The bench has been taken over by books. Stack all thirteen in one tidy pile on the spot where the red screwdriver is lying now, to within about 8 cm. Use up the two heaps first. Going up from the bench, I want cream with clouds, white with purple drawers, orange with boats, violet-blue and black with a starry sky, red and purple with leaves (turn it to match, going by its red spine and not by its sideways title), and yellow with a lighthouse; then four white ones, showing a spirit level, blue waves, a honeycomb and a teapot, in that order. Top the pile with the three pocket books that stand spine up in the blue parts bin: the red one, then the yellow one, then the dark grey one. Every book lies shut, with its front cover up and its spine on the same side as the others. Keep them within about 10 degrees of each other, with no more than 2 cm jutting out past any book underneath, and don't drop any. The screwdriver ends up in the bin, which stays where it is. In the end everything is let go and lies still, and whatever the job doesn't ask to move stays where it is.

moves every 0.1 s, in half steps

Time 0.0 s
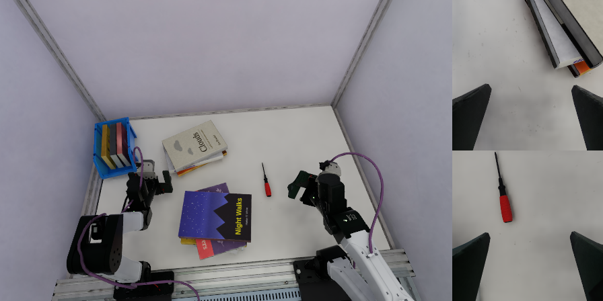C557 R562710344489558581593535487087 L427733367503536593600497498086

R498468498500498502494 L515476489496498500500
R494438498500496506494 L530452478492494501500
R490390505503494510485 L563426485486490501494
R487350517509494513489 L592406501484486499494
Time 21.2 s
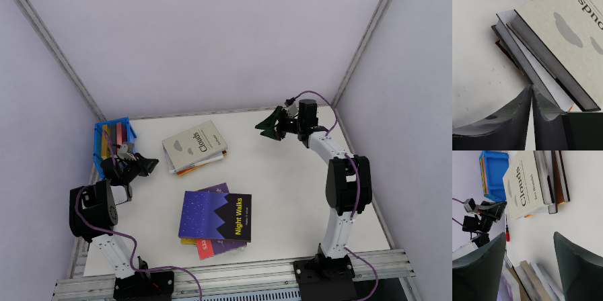C557 R529703407420536549543590504051 L423729386548521586582454466000

R444522558502476524500 L537498521507508490500
R446520554504476524500 L537494515506504494500
R446524552502478524500 L535494515504502496500
R446528550502478524500 L529498516
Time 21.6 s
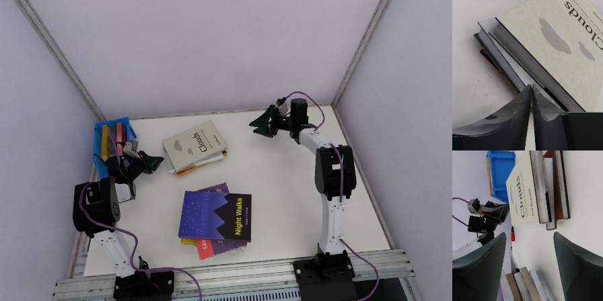C557 R523711417414528543534594505051 L428728388552517584579453461000

R446528546502480522500 L525502518
R445532546502480522500 L525506520
R443534544502482522500 L526510522
R445534542503482520500 L526510522
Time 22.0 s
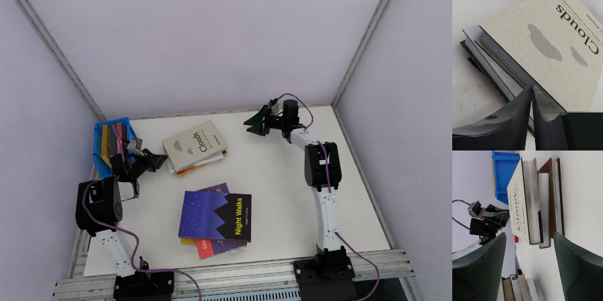C557 R517721425410521538525597506051 L433727389553517583578453459000

R439540534503482520500 L528510522500494498500
R436544525501482520500 L528508522
R436542519501484518500 L534506523
R451522506501486514500 L546506523502498498500
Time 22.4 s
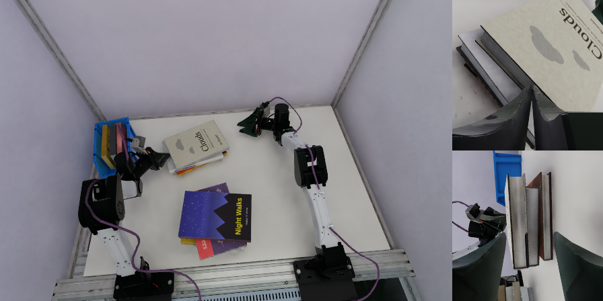C557 R510731431407514533517598506051 L435727392552517584579453461000

R468500496501490510500 L554506524
R480480493504492506500 L558504526502500496500
R486470495508494505500 L560504526
R488474495508494505500 L560502526502500496500
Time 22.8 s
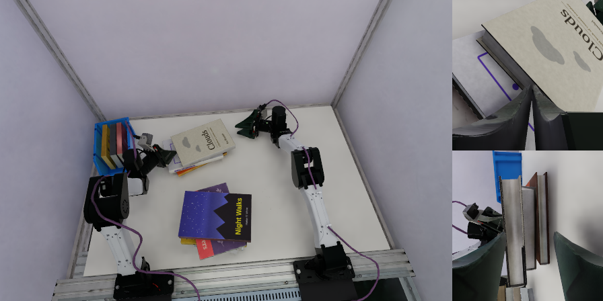C557 R508733431406513532515599504051 L442727395553516583578453459000

R488474495508494503500 L556502524
R488476495506494502500 L543502519
R490482497506494502500 L529504512
R492488497 L518506507
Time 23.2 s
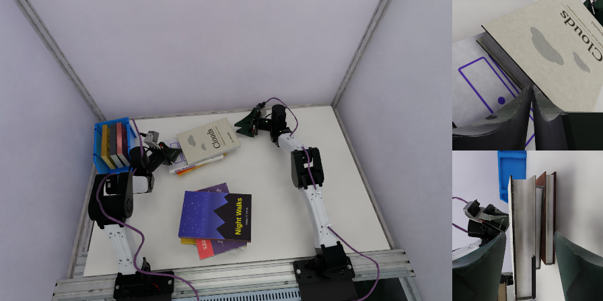C557 R507729431405510530513599508051 L446727397554516583578453459000

R496498498 L514506507
R500508498 L514506507
R502512500 L506502504
R502512500 L498498502
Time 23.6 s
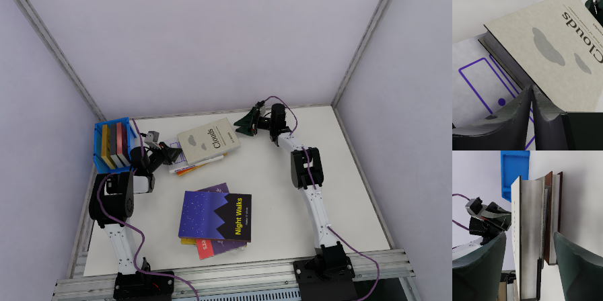C557 R506728431405509529513599509051 L447727397553515584578453459000

R502512500 L490494497498498498500
R502512500 L486492495
R502512500 L482490495498496500500
R502512500 L476488492
R502510500 L473486490
R502510500 L477484490
R502510500 L479484490
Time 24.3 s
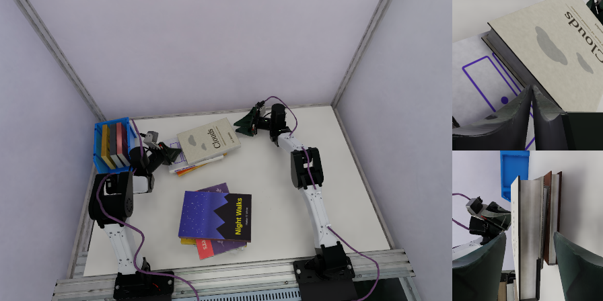C557 R506729431405510529513599509051 L446728397552516584578452461000

R502508500 L483482491
R502506500 L487482491
R502504500 L487482491
L487482491
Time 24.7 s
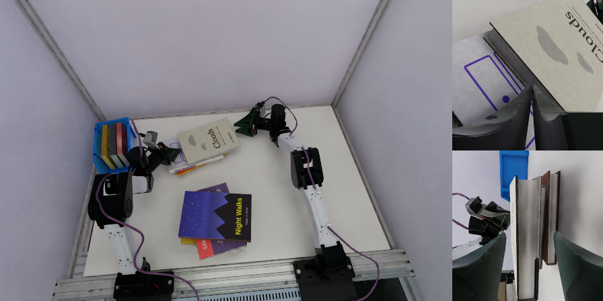C557 R506729431405510529513599509051 L445727397552516584578452461000

L489484491
L493494491
L499508492
L501518492
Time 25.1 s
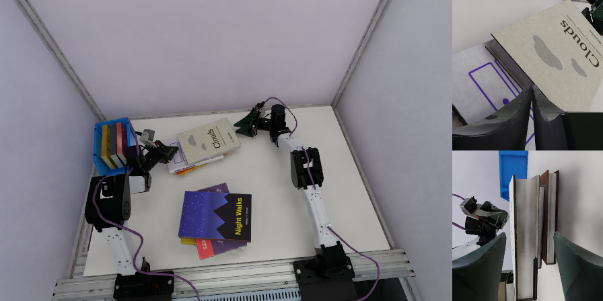C557 R506730430405510529513599508051 L444724397552515584578452460000

L500516494
L500512496
L500508500
L500506500
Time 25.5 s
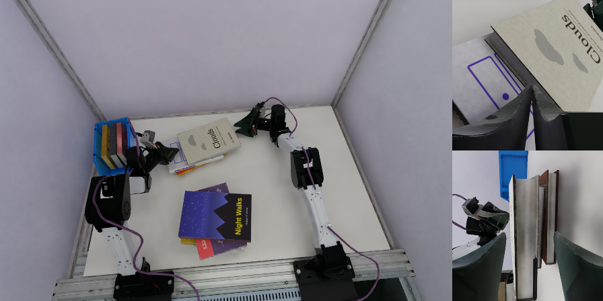C557 R506730431405510529513599508051 L444725396552516584578452461000

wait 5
R501498490500506500500 L477502486500496502500
R500498478500512500500 L454502473498494504500
R500488472500514500500 L429504461498492504500
R494454477512514501500 L417492460500492504500
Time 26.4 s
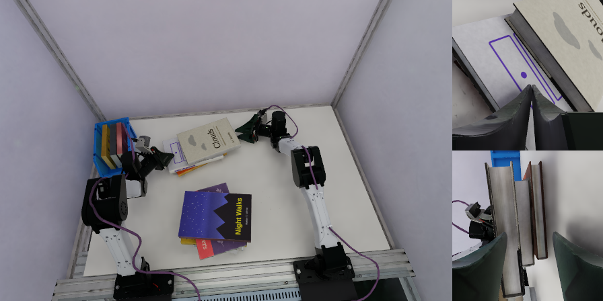C557 R508736427407514534514599499049 L436729392548520585580451467000

R489450485516512501500 L430480465504496504500
R473450486518508503500 L464480477
R459448487518502503500 L493482487
R449448486516500503500 L509484493502506500500
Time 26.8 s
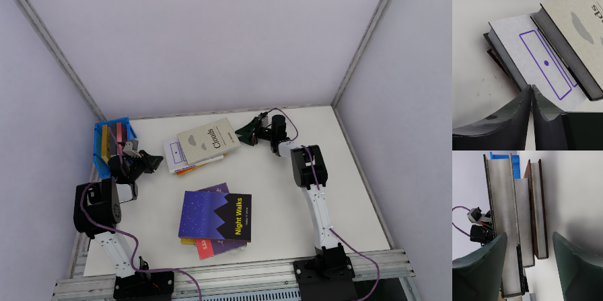C557 R507736424409514539515599499049 L427729389545520587582452469000

R443450484516498503500 L512486495
R437450479514496503500 L510486495
R428450473514494503500 L508486497
R432450471514492503500 L508486497
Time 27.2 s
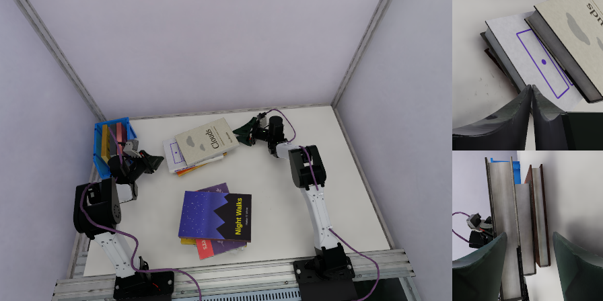C557 R504736425410514542515599499049 L428728388546520587582452468000

R442450472514490503500 L508488499
R454446475512488505482 L506494500
R463440479511490509482 L504500500
R469436482511490511467
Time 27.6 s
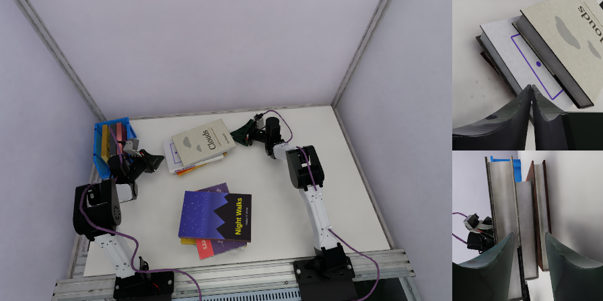C557 R501736423410513542514599498030 L429726388547519586581452467000

R471432482511490513480
R473428484511490515474
R477428484509490517487
R477432484511490513493
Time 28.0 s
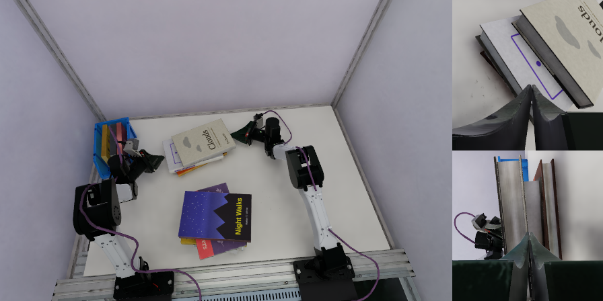C557 R501733423410510542510599497000 L429727388547519586581452467000

R479440484511490511500
R479430484514490507500
R479416484514490507500
R479418484516490505500
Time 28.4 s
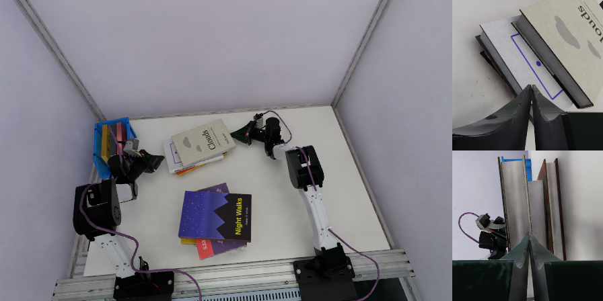C557 R501733423410509542508600495000 L429727388547519586581452467000

R479406484516490505500
R479398484516490505500
R479396484516490505500
R479406484516490505500
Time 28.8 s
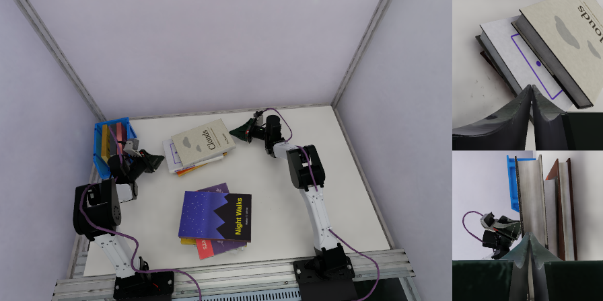C557 R501728423409508541508600497000 L429727388547519586581452467000

R481416483514490505500
R481420483512492505500
R481416483512492505500
R481410485512492505500
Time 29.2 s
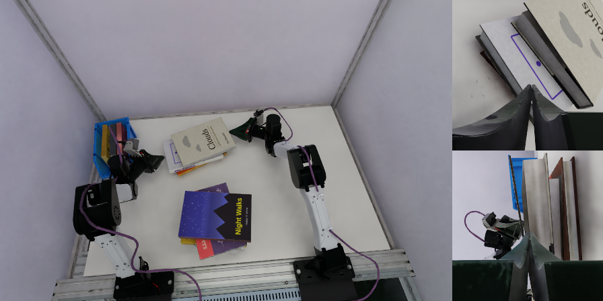C557 R501727423409509541508600496000 L429727388547519586581452467000

R481404485514490505500
R481408487516490505500
R481412487516490505500
R481414487516490505500
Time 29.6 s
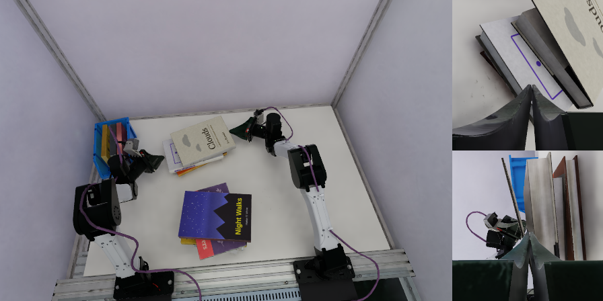C557 R501726423409509541508600495000 L429727388547519586581452467000

R481414487518492505500
R481414487518492505500
R481414487518492505500
R481420487518492505500
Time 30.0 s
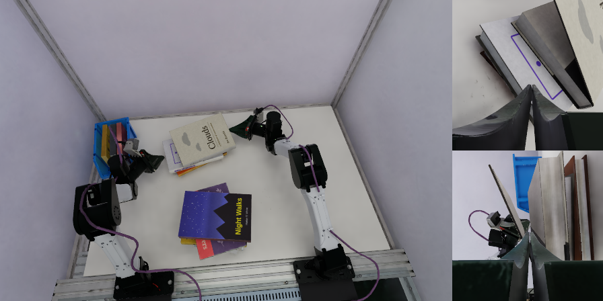C557 R500721423409508541507600497000 L429727388547519586581452467000

R485440489514492505500
R489470491508494503500
R494496498
R500510502
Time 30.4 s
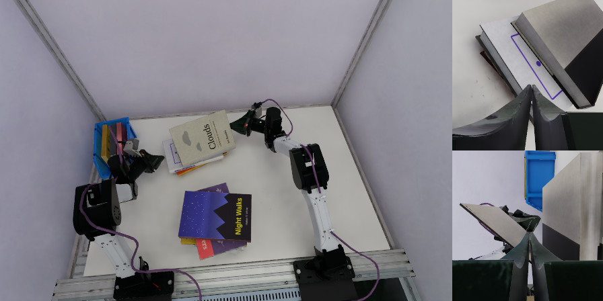C557 R498713421408504538506600502000 L429727388547519586581452467000

R500510502
R500510502
R500512504
R500512504
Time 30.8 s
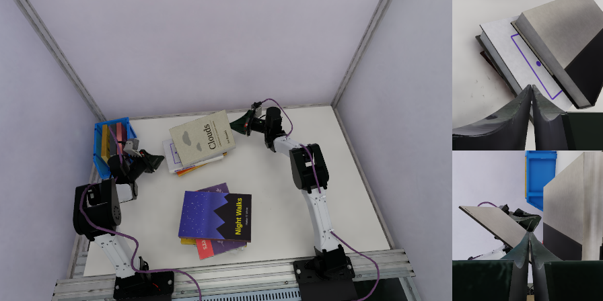C557 R498713421407504538505600503000 L429727388547519586581452467000

R502512504
R502516502
R502518502
R502518502
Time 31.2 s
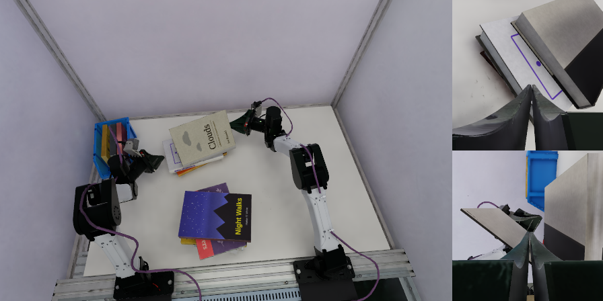C557 R498712421407503538505600504000 L429727388547519586581452467000

R502518502498502500540
R502516502498502500540
R502516502498502500540
R502512502498502500521
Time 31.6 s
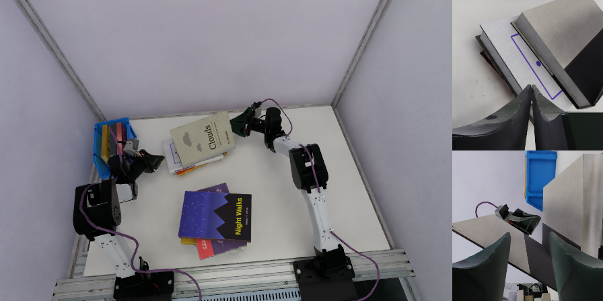C557 R498713421407503538505600504045 L429727388547519586581452467000

R502508502498502500518
R502506500498502500510
R502504500
R502504500
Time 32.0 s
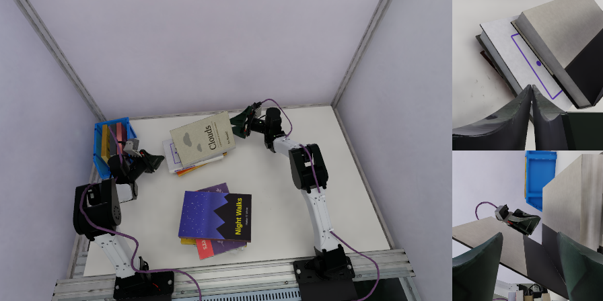C557 R498714421407503538505600504059 L429727388547519586581452467000

R502506500
R502506500
R502504500
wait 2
R514496495
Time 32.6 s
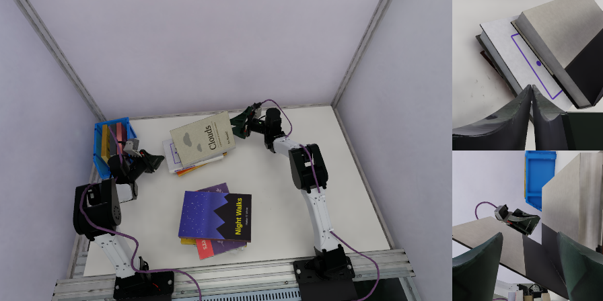C557 R498714421407503538505600503059 L429727388547519586581452467000

R527490490
R535482487
R539462491
R535450491508498501500
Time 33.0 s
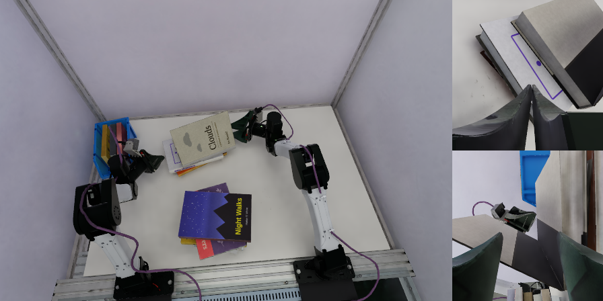C557 R500719418408506538506600498059 L429727388547519586581452467000

R530448496508498501500
R528446496510498501500
R526442496512498501500
R527440492512498501500
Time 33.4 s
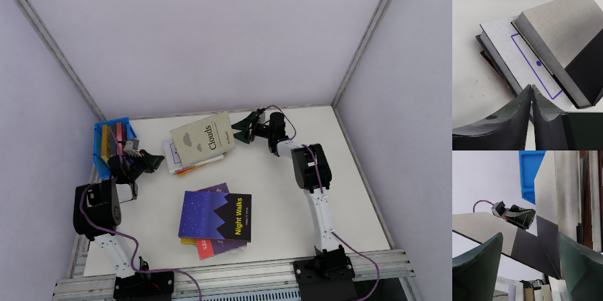C557 R502719418408507538506600497059 L429727388547519586581452467000

R527436494512498501500
R529436494514498501500
R524438498514500501500
R518444497514500501500
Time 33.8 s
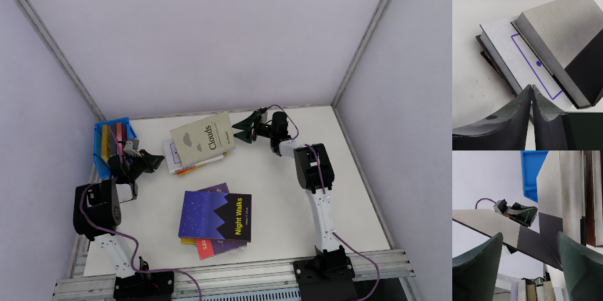C557 R505717417408507538506600496059 L429727388547519586581452467000

R514448499514500501500
R514448501514498501500
R514446503514500501500
R514446503514500501500
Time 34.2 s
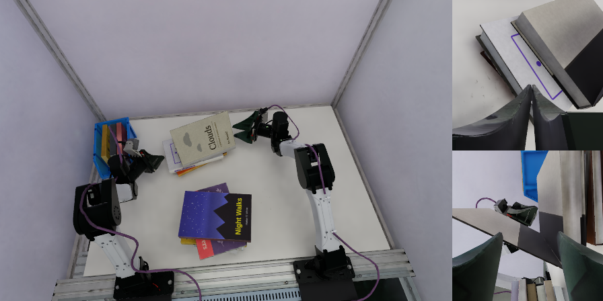C557 R505716417407506537506600497059 L429727388547519586581452467000

R510450501514500501500
R508462501510500499500
R504484500
R500504500
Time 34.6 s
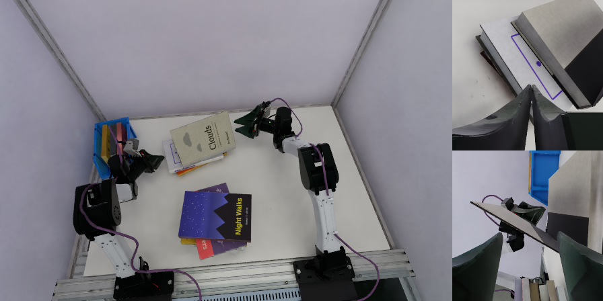C557 R506708417407503538505600505059 L429727388547519586581452467000

R498516502
R498516502494500500500
R500516502494500500500
R500514502
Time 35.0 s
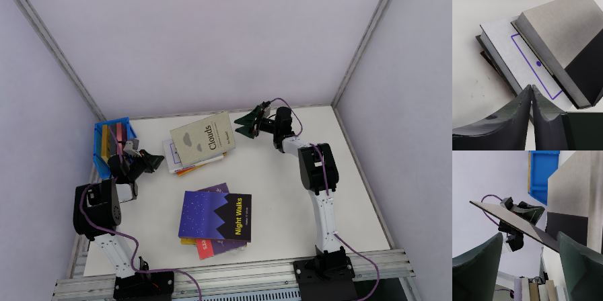C557 R507709417407504538506600504059 L429727388547519586581452467000

R500514502
R498512502
R500512502
R500510502
R500510502
R527510516496496498495 L512502523502498500500
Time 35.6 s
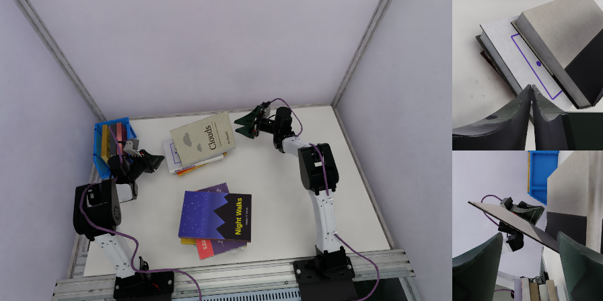C557 R506709417407504537506600504058 L429727388547519586581452467000

R554510528496492494495 L523502548504498498500
R554508528496490494500 L525504548504496498500
R558530532497490492500 L523504544504496496500
R542554529497486492500 L515502537502494496500
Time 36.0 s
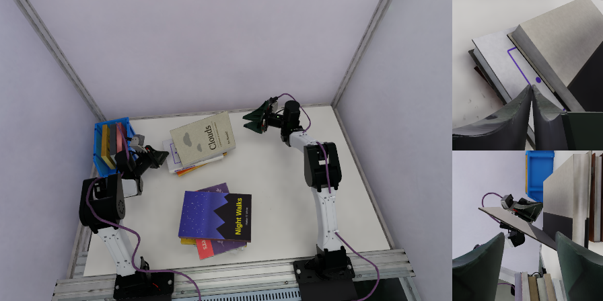C557 R517709424407506536508600503055 L433728395547518587581452466000

R532576530497484490500 L509500543504492498500
R507596517497480490495 L516498533502494498500
R490602503497478488495 L521498520
R476598496501478488500 L523498512
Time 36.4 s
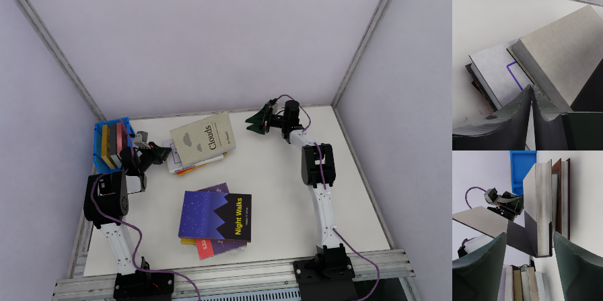C557 R519723429405511529512599503050 L435728399545517587581452467000

R479566490501482492500 L525496512
R481536487502486494500 L529496514
R483510483502490498500 L537498513
R485494487504492498500 L541500511500500498500
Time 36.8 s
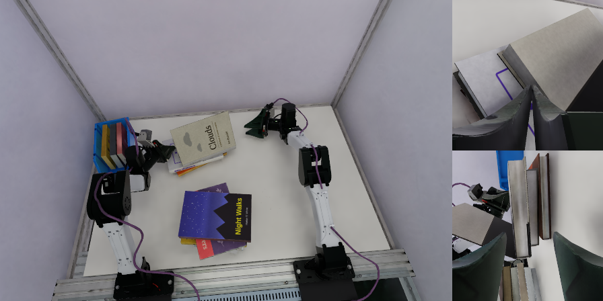C557 R518730428404514525515599502050 L439728401544516588582453468000

R487492491504494500500 L549500510
R487492491504494500500 L562498508500506496500
R486492493504494500500 L572498505500508494500
R490492495 L576498504500510494500
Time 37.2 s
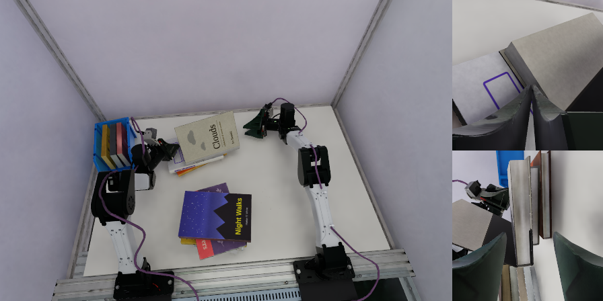C557 R516730427404513523515599504050 L444728404543516589583453468000

R496494498 L574496503500512494500
L570494503500510494500
R504504500 L554496500498510496500
R504502500 L540496497498508496500
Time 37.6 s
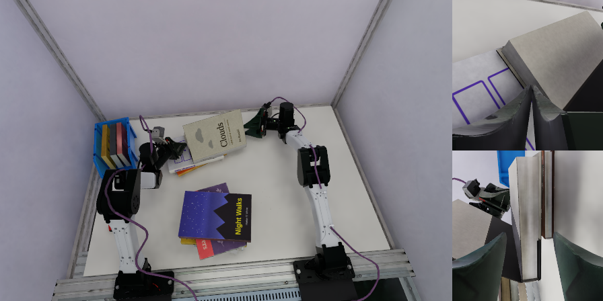C557 R516729427403513522515599505050 L451728405546515588581453466000

R504502500 L528498496498506496500
R504502500 L520500495498506496500
R504502500 L520500495498506498500
R504502500 L510494495498504498500
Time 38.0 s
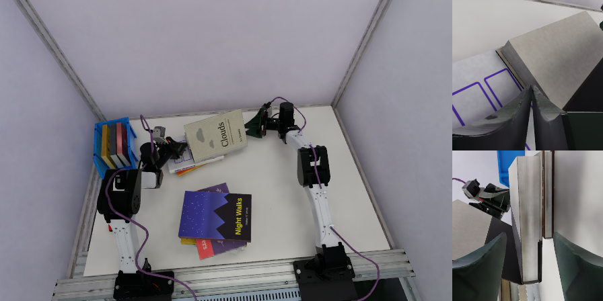C557 R516729427403513522515599505050 L452728405546515588581452466000

R504502500 L500492494
L492490493498500500500
R504502500 L488488493
L482486493
L478484492498498500500
L473482492
L473478492498496502500
L475478492
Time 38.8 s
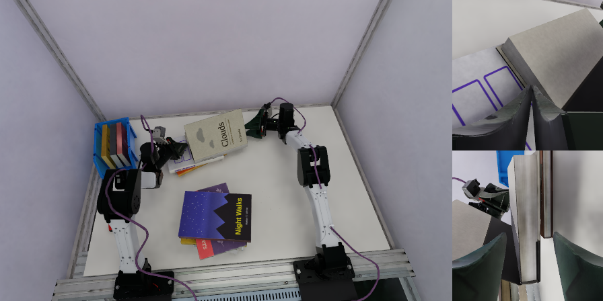C557 R516730427403513522515599504050 L452728405546516587581452466000

L476476492
L476474494
L476476494
L476476494
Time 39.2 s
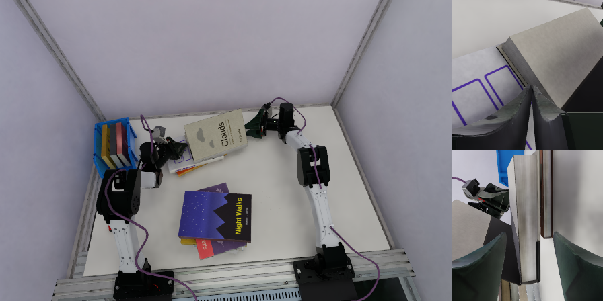C557 R516730427403513522515599504050 L451728404546517587581451467000

L478476494
L480478495
L490492493
L499510492
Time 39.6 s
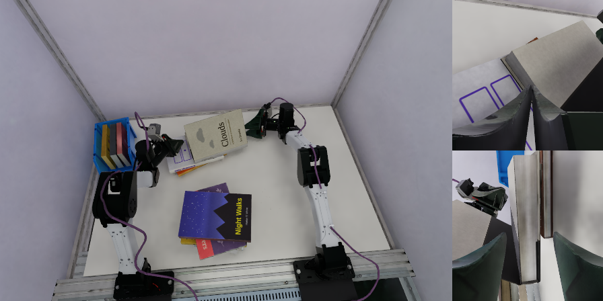C557 R516730427403513522515599504050 L448723405544514589581452467000

L503520492
L502518494
L502512498
L502508498
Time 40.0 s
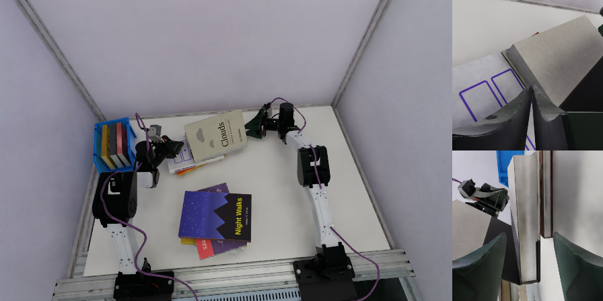C557 R516730427403513522515599504050 L448724404544516588582452467000

L502506500
L500506500
L500504500
L500504500
L500504500
L500504500
L500504500
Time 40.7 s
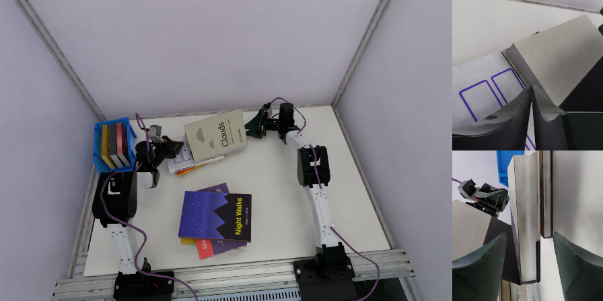C557 R516730427403513522515599504050 L448724404545516588582452467000

L500504500
L500504500
L500504500
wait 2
R522498504500500502500 L495516508500508500500
R546498507498502506500 L493526516500516500500
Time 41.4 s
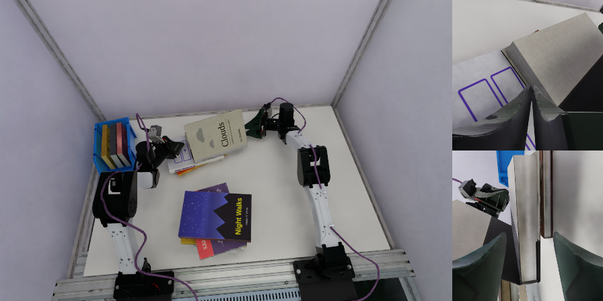C557 R516730427403513522514599504050 L449726403546517587581452467000

R570494509497502508500 L505522518500514500500
R591490513497502510500 L514498525506510500500
R574492509499502508500 L522474522508506501500
R534500494502504500500 L529476520506504500500
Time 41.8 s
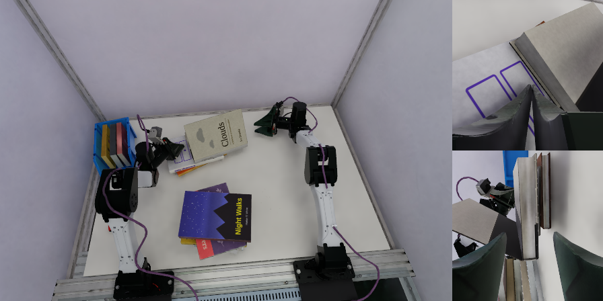C557 R530728430404510527512599502050 L448730405549518585580451464000

R495512482503506492500 L539478521506502500500
R474510478503502492500 L551480522504504498500
R473490492511502493500 L557482522
R480476505512500495500 L556482524504502498500
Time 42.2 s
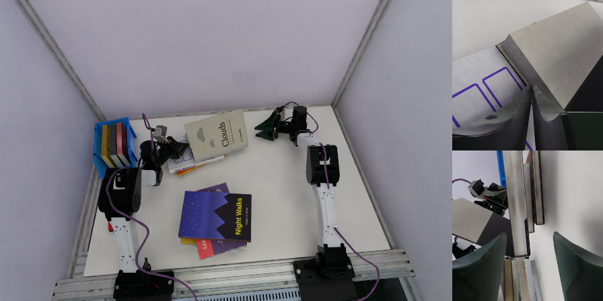C557 R529732427405513528514599500050 L453730406550517585579452463000

R490480505510502497500 L567480521504504496500
R492486503506502498500 L579480516504508496500
R492488503506502498500 L581480514502508494500
R492488503506500498500 L563480513502506494500
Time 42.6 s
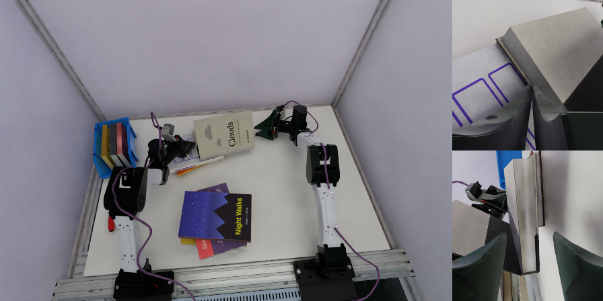C557 R529731427405514529515599501050 L461729407553516584578452460000

R492488501506500498500 L543482511502504496500
R494492502 L525486512
R496494500 L507482515
L503480516
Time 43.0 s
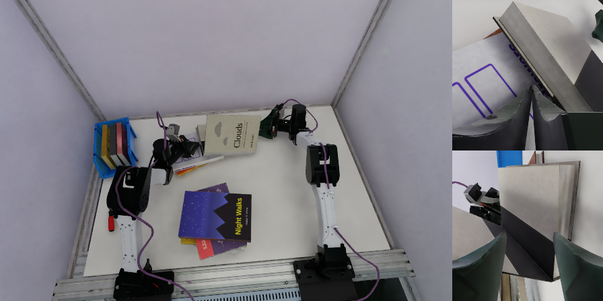C557 R528730427405514529515599503050 L465730406555516582577452458000

L491478517502494498500
L483476515500494498500
L477480510500492498500
L473478508500492500500
